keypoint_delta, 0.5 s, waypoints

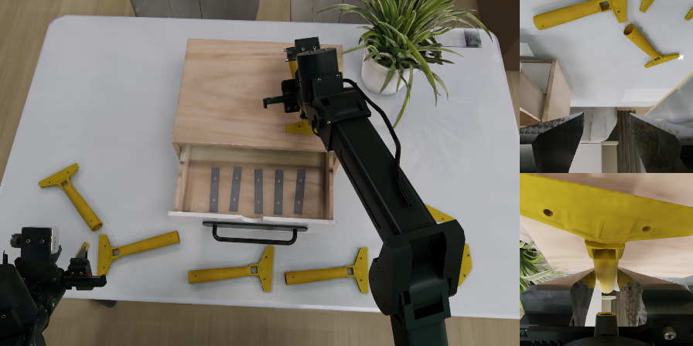R 81 717 486, -10 72 68, -99 0 -15, 25. L -331 734 162, 1 67 74, -100 -1 2, 44. Camera 969, 0 92 39, 100 1 0

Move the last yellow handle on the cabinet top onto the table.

R585474434435500493468501476 L500500500495500500504500500
